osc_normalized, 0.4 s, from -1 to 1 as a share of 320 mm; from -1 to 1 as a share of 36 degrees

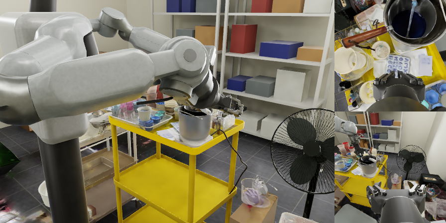R 297 -447 274, 76 31 -57, 40 -92 3, 89. L 584 -3 63, -2 -18 -98, -98 18 -2, 12. Camera -266 -900 536, 60 73 -34, 77 -63 0

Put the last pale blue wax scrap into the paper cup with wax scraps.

[0.000, 0.000, 0.000, 0.000, 0.000, 0.000, -1.00, 0.006, -0.033, -0.032, -0.057, 0.013, 0.061, 0.73]
